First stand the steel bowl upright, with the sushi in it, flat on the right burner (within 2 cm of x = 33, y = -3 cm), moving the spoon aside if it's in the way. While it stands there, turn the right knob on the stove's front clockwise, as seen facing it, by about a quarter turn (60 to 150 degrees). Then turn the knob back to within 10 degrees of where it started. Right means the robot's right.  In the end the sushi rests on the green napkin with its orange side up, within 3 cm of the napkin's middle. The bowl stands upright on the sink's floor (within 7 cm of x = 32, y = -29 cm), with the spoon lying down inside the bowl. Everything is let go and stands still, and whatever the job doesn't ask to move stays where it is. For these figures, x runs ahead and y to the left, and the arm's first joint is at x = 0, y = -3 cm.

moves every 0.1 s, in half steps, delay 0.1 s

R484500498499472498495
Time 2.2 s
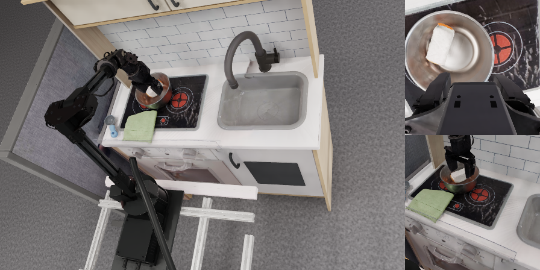C556 R386691403507600501409506542052

R466494497500442492494
R457494499501432490491
R451496497501430490494
R453494498503430490491
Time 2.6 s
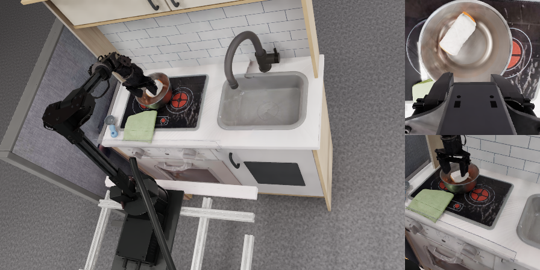C556 R379692402510599502401510503042

R455494498501430490494
R461494498500430492491
R465494499500430492494
R473506499502456492500
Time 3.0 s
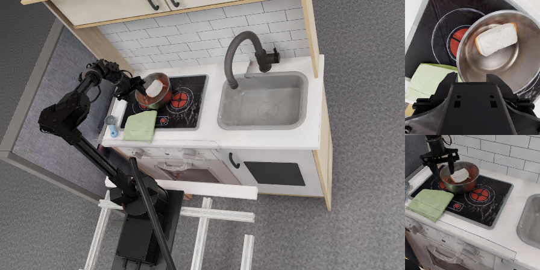C556 R372693402513599505411514456031

R475518502505480497500
R486512498502490499500
R494500498501492498500
R498496501501494496500
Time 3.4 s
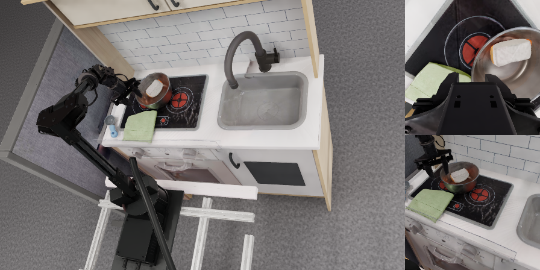C556 R369695402513599509415515450031

R498496499
R498496499
R500494500
R500494500
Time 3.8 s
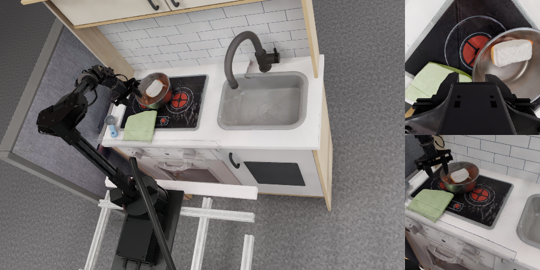C556 R369695402514599509416516449031

R499496502
R500498500
hold
hold
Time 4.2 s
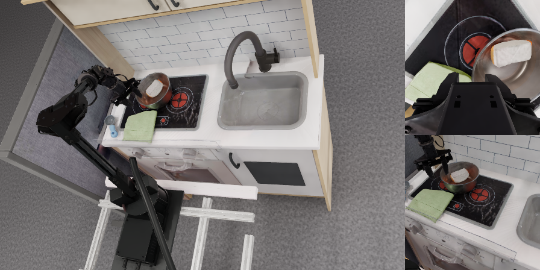C556 R369695402514599509416517448031

R503512503
R507526506
R511532507
R513538506499502502500
R510524503499502502470
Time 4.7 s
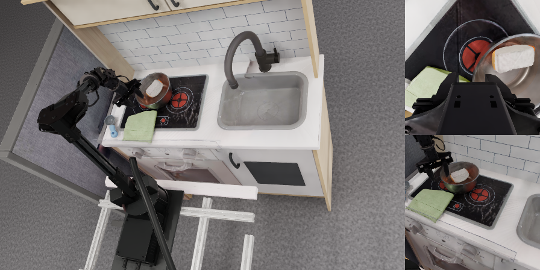C556 R369699403513599511417517447031

R506510500498502499470
R504504499498502499484
R504504499
R504504501
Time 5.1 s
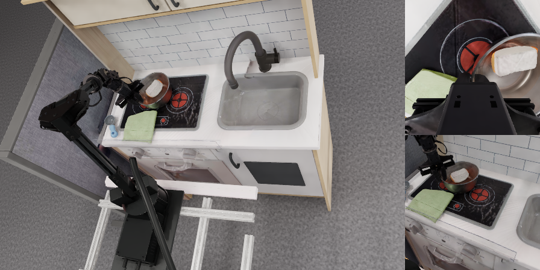C556 R369700403513599510417517447006

R502504499
R501472502
R499442504
R499454504
R497474510508502502496
R499486504
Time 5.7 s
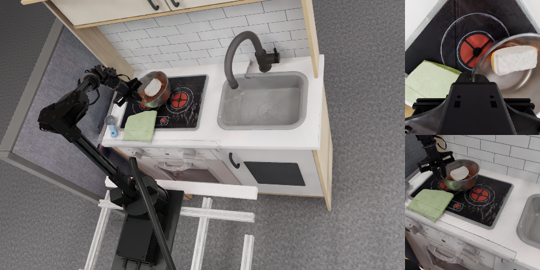C556 R370697402515599506418516446006

R499488504
R499488504
R499488504
R499492502
R499496502
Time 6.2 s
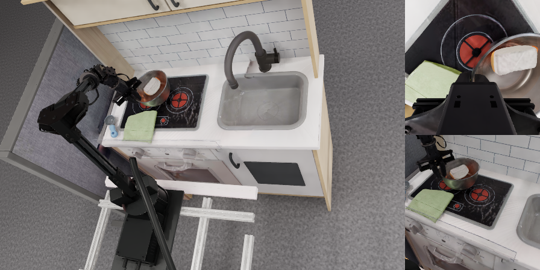C556 R370696402515599508417517446006

hold
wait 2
R532500488
R564502476
R582502470
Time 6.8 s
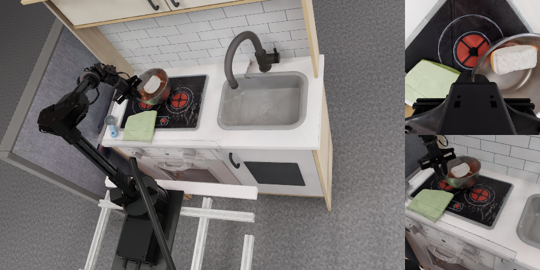C556 R375694401514599509418517446006

R580508470
R556520477
R533536484
R515536490
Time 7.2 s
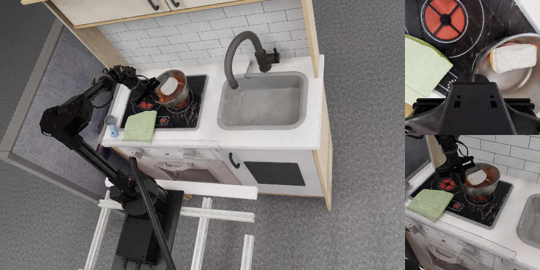C556 R386697397514598511417518448006

R504532493
R502524492
R500516494
R501508496
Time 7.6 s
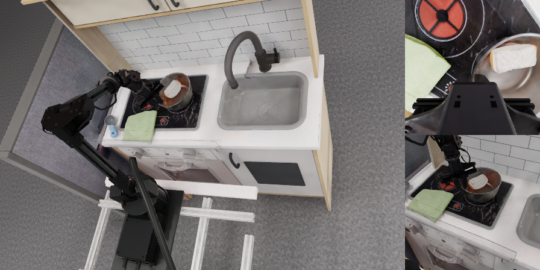C556 R387699397514598511416517448006

R501508496
R501508498
R501508496
R501508498
R501504498
hold
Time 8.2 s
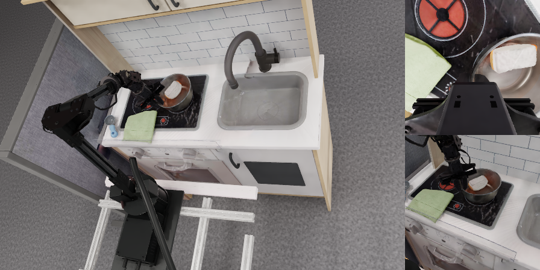C556 R387700397514599510416517448006

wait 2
R500502500500500500514
R501500498498500499512
R501500498498500499508
hold
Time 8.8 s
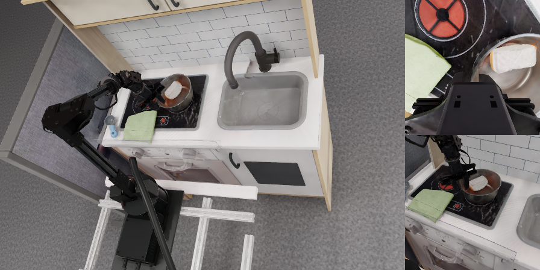C556 R387700397514599510416517448016

hold
hold
R497486497500500500510
R494468498500500500510
R494454484492486498506
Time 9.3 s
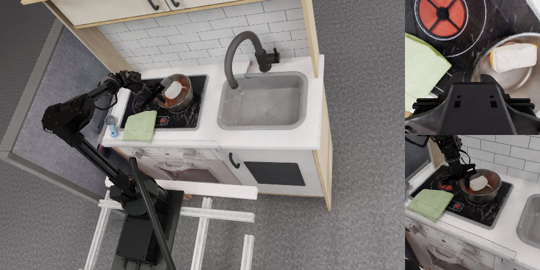C556 R387700395514599507416516448025

R496442474486472496500
R503454464479454494500
R506468454471440492500
R508476446465438491500
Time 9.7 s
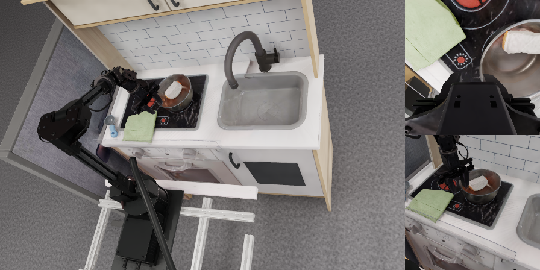C556 R388692387518598495438507422026

R510478447466438489500
R509484444466438489500
R509486442465436491500
R507492450465436491500
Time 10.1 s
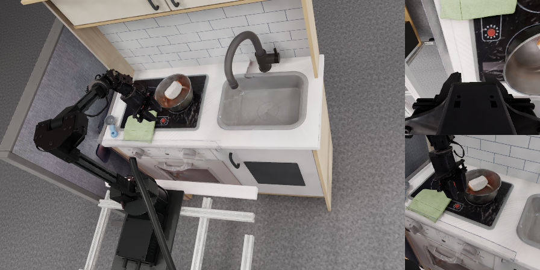C556 R391689376530593481481487403026

R507496458464436488500
R504500462464434488500
R504502462464436488500
R504504460464436488500
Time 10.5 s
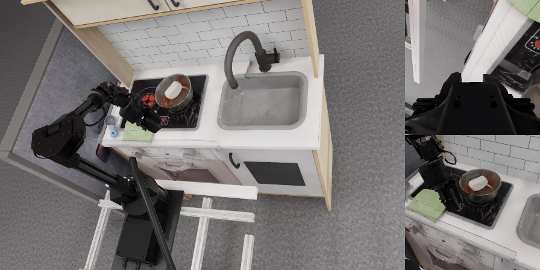C556 R394689368548584476525461411026

R504506462463434490500
R503506464463434490500
R505508464464434488500
R504512470464434488500
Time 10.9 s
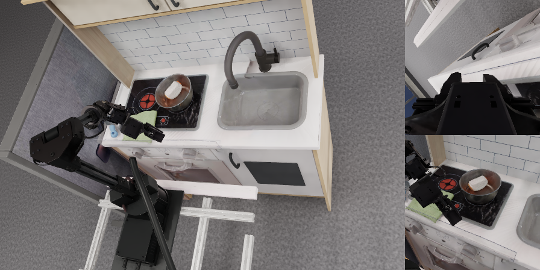C556 R396690360565573480555436446026

R502516476465434491500
R504534476470450482500
R505552472475466471500
R507582481478482459500
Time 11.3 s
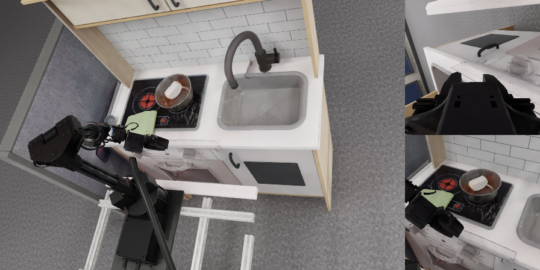C556 R398696355579561491559421482026

R509602490480492449500
R511606490478496449500
R509606496481498454500
R509592496484498465500
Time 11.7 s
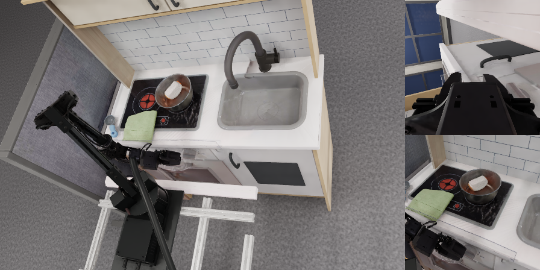C556 R400715353595530488530405492026

R507580496490498475500
R504542499496498484500
R502514501498498493500
R498500501
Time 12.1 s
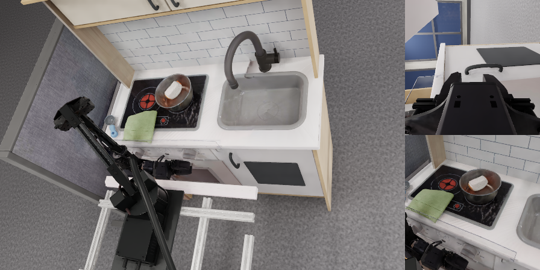C556 R402725352597519487519402498026

R497498503
R497500505
R497500503
R497498503
hold
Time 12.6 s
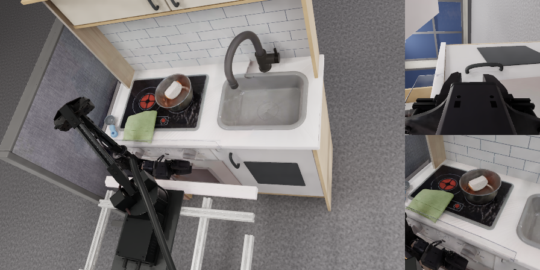C556 R401725352598518488518402498026

hold
R501500511502492501500
R505500522504486501500
R505500526504482501500
R508500523502482499500
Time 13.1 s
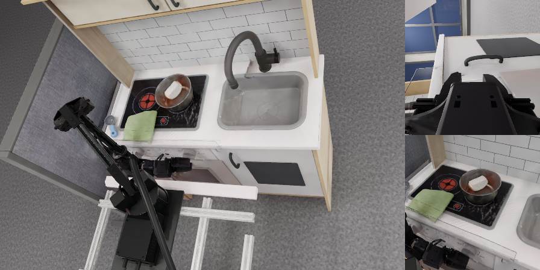C556 R402726356598520498519402497026

R505498512501492498483
R504498501500500500483
R503500497500500500491
R504498499
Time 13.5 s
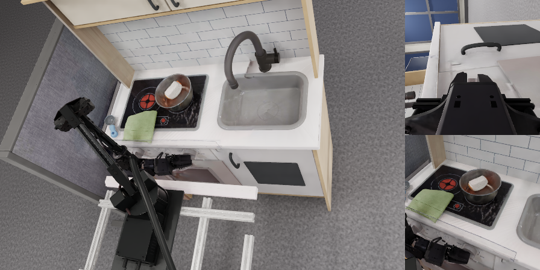C556 R401726359598520503520402496013

R502498499
hold
R502500501504500518506
R500500500509500537500
R502500501508500548500
R502500501508502548500
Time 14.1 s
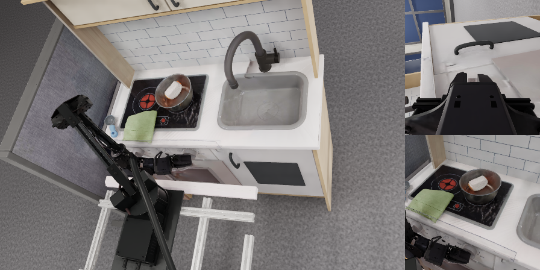C556 R401727359592539505539408492013

R500502500508502548500
R500502500508502548500
R500502500508502548500
R500502500508504548500
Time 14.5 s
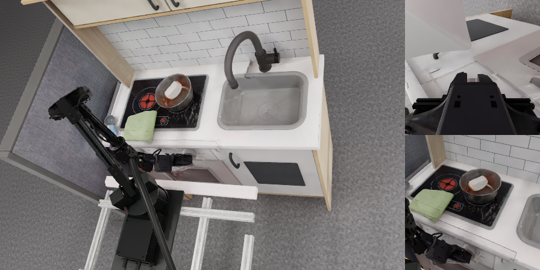C556 R401727359574566509567427486013

R501502498508504548500
R499502496508504548500
R499502496505504543500
R500502494504506540500
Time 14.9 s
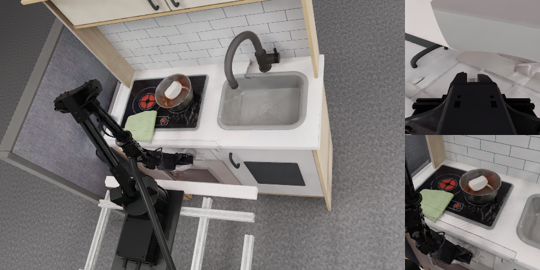C556 R401728359550585514586453483013

R498502493504504540500
R500502494504506540500
R500504492502506540500
R498504491502504538500
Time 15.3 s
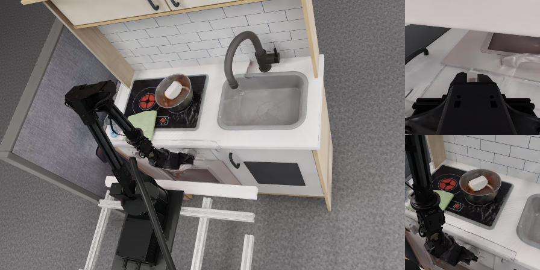C556 R400728359524595519596480479013

R498502491498502522500
R498502491496502507500
R495502495
R496502493
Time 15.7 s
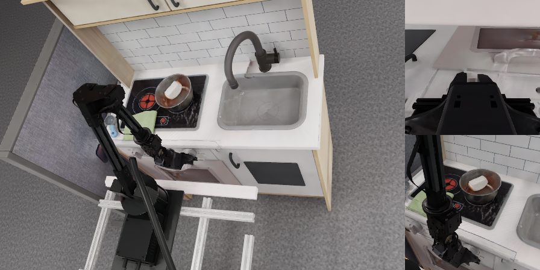C556 R400728359516596521597489477013

R497502495
R496502493
R495502495
hold
R499500496493498486500
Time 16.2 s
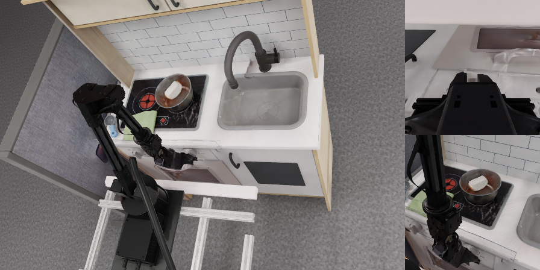C556 R400728359515597521597490477013

R501500496491498471500
R498500501493498465500
R499500502493496463500
R500500500491496463500
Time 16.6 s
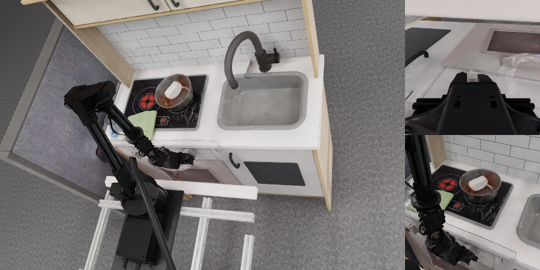C556 R400728359536592515592467478013

R500500500491496463500
R500498500490496458500
R502498499490496452500
R502498499491496450500
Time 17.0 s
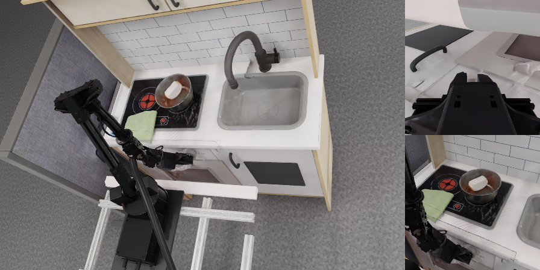C556 R401728359560579509579442481013

R502498499488494451500
R504496499489496449500
R505494497487498449500
R505494495487498449500
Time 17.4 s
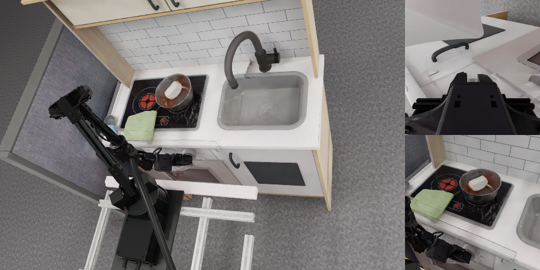C556 R401727359583556505556418487013

R507492498487498447500
R507492496487498447500
R505490497487498447500
R505492497490498466500
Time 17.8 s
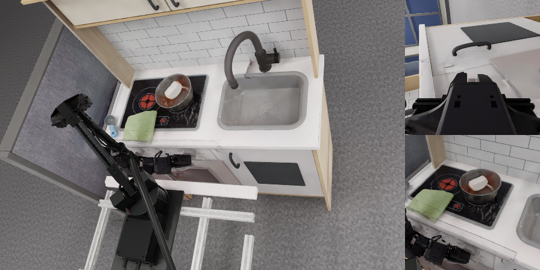C556 R401727359596526503526404494013

R505494497496500484500
R505492497498500493500
R505492497498500493500
R505492497496502493500
R504492499496500493500
R504494499
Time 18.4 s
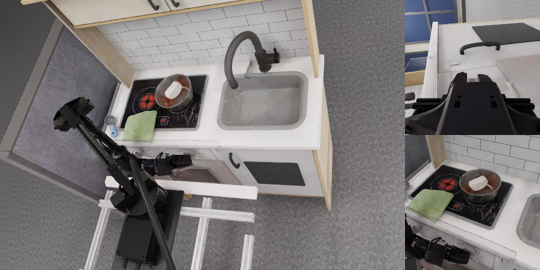C556 R401726359598522503522403495013

R502494499
R502494501
R501496502
hold
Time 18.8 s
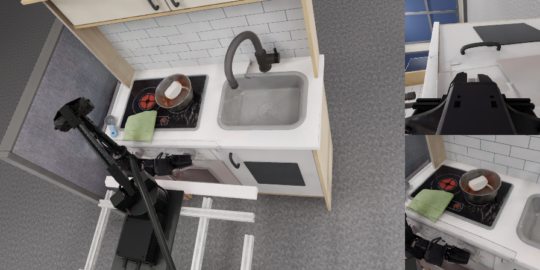C556 R401726359598521503521402495013

hold
hold
hold
R500500500500500500514
R500500500500500500511
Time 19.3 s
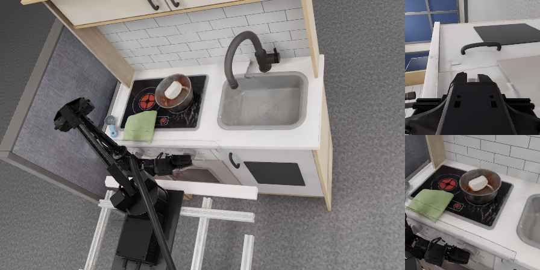C556 R402726359598519503519402496017

R500502500501502502506
R498506499
R498506499
R498504499
R495502486498512501506
R491500473495524503506
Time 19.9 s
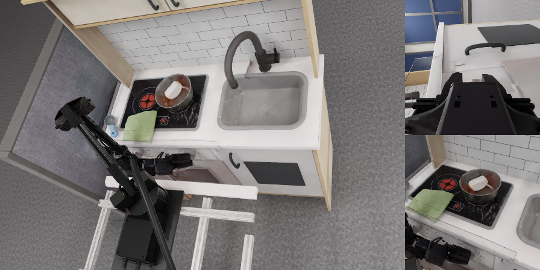C556 R402725358598517500517402497025

R488460474499520512500
R485422486502510523500
R487398494508506539500
R487396501515504552500
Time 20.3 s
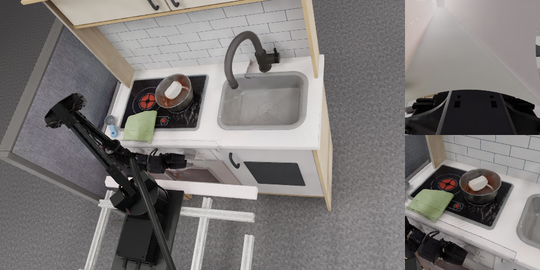C556 R400713354595531491530405497028

R486392505520504559500
R488384505520504563500
R493394533525514569506
R497404559529526572506
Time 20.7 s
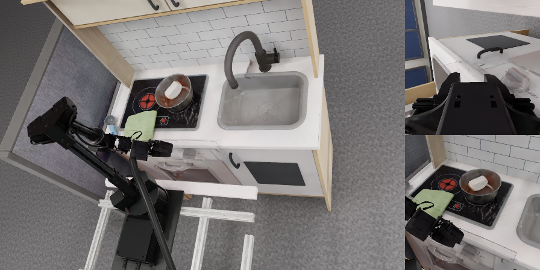C556 R397697356578561491561421493031

R504422588532538568510
R507446605533544556508
R510478604520540549506
R509496608517534546500
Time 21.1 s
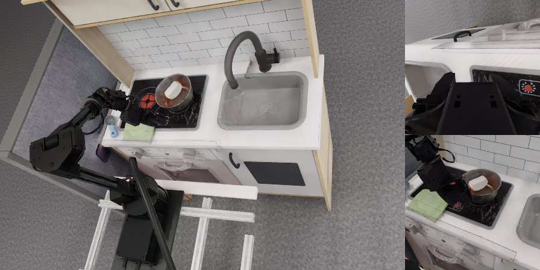C556 R396685376541591491582458462041

R508512610513530543500
R508520612512528540500
R508526603512528540500
R506528595512526540500
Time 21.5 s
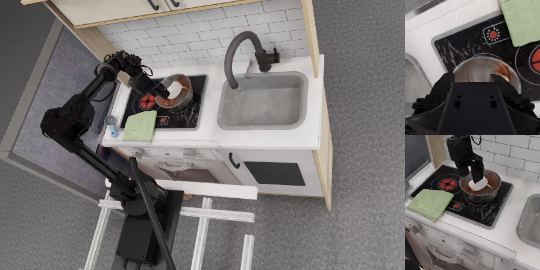C556 R395687398510599495581489442042

R506538564506516524500
R507546535502506507500
R500532515
R498512508
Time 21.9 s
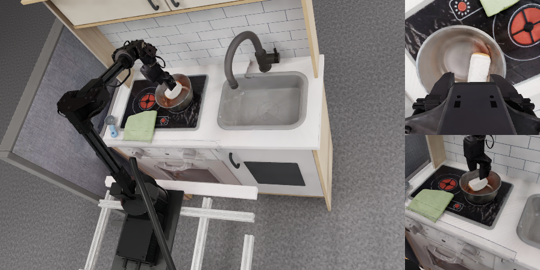C556 R397694407500600497577498436042

R497502505
R498498506
R498500506
hold
